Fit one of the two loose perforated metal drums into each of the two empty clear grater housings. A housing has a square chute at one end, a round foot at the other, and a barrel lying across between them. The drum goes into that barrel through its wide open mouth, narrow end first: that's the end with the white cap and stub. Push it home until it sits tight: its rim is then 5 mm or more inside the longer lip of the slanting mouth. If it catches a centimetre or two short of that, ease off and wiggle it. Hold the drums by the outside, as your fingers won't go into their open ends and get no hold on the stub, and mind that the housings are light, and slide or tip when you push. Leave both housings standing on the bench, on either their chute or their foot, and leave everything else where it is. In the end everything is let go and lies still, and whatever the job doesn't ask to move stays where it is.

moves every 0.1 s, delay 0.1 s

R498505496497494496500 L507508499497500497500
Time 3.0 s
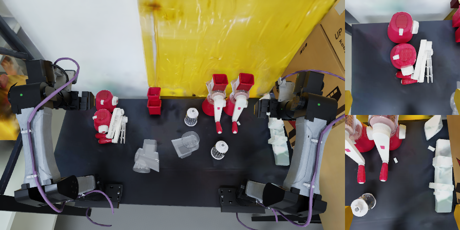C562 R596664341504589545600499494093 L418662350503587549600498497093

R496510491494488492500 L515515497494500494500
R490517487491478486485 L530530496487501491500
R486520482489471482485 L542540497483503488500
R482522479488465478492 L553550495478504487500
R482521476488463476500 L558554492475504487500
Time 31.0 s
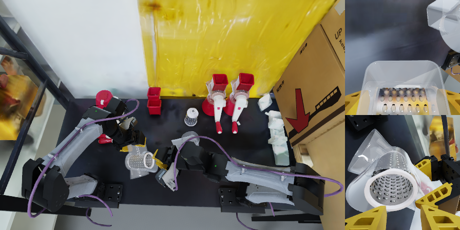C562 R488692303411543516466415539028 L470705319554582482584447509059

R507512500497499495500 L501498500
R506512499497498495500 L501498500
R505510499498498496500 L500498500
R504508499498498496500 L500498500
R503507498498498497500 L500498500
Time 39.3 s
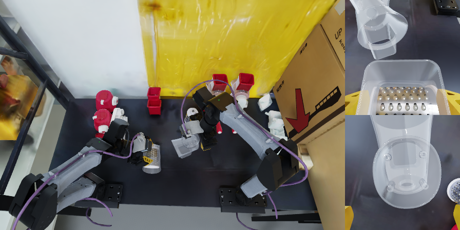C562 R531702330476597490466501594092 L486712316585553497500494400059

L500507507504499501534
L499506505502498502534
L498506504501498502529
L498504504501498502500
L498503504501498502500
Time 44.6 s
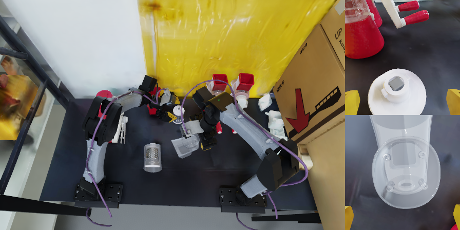C562 R531702331476597490466501594092 L513719371590539482482497402078

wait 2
R496506502500498501500
R493512504501497502500
R489520505501495502500 L501505502501499503500
R486527503500494502500 L503510502501498506500
R486533500500495502500 L506516502501498509500
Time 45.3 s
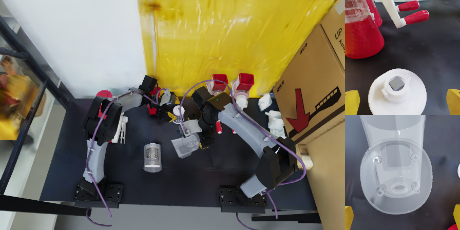C562 R529705333475597492463498593092 L514719371590539482482497402078

R486534499500496502500 L509522502502497512500
R490534494499497502500 L510522502502497512500
R492534491498498501500 L508520502503497512500
R496528489497499500500 L504515504503497509500
R497521490497500500500 L501510505502497507500
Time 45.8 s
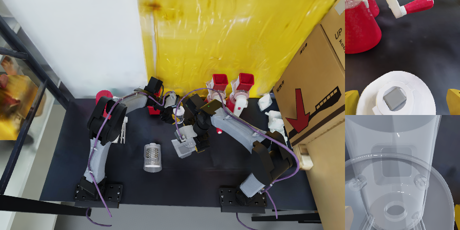C562 R526718331476597490459499591092 L518725370586548483482497402078

R498511493 L499508505502497506500
R499508494 L498506504501497505500
R500506493497501500493 L498505503501497504491
R501506492497501500493 L499505502501498503491
R501506492496501500495 L499505502501498503495
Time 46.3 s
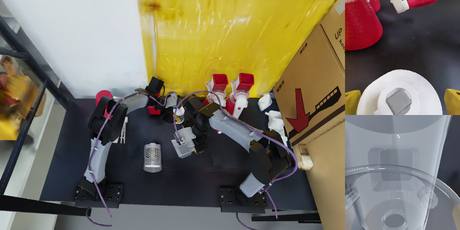C562 R525719332475597491458498591086 L518726371585550484483497401070

R501506492496501500500 L499504501501498503500
R501505493497501500500 L499503500
R500503494 L499502500
R499502496498500500460 L499501499500500500460
R499500499499500500460 L499500499499500500460
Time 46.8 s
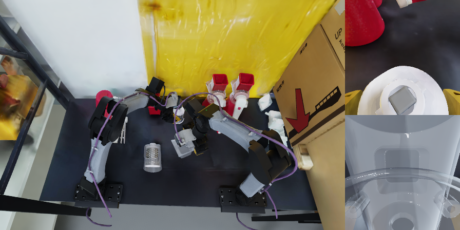C562 R526721330476596488459501591071 L518727371584553486484498401059

R499499500500500500460 L500500499499500500462
R500499500500500500460 L500500499499500500462
R500499500500500500460 L500500499499500500462
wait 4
R501490499500501499490 L496494497497498503490
R503480498 L493488495494497507490
R496465508508502502490 L486484488492494515490
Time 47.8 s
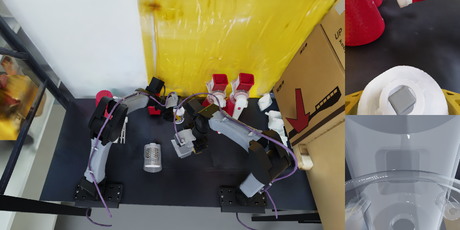C562 R526720329476596488459502591071 L517727371583553485485497401058

R489451519517503506490 L480480481490492523490
R492450516526505510490 L470479477493491532490
R500452511533508512490 L463477479496491538490
R508457504538512515490 L456476485503492541490
R511463502539514517490 L450477490507494543490
